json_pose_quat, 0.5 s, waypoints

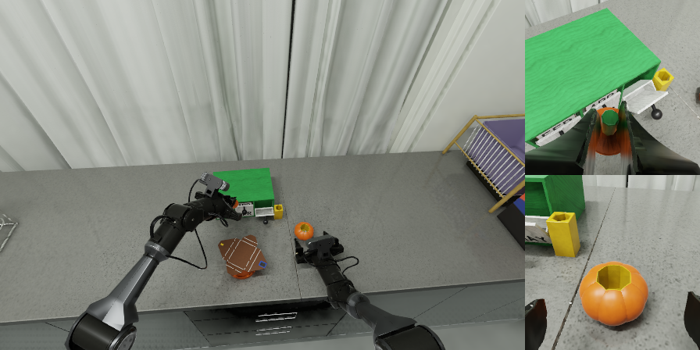R 362 -215 61, 93 18 -32, 19 -98 0, 94. L 434 38 199, 65 -47 -60, -58 -82 1, 11. Camera -50 -27 854, 66 -4 -75, -7 -100 0
{"right": {"position": [0.362, -0.215, 0.061], "rotation": [0.055, -0.808, -0.076, -0.582], "gripper": 0.094}, "left": {"position": [0.434, 0.038, 0.199], "rotation": [0.139, 0.852, -0.269, 0.428], "gripper": 0.011}}

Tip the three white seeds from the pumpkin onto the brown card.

{"right": {"position": [0.382, -0.213, 0.045], "rotation": [0.054, -0.806, -0.076, -0.584], "gripper": 0.096}, "left": {"rotation": [0.138, 0.851, -0.276, 0.425], "gripper": 0.000}}
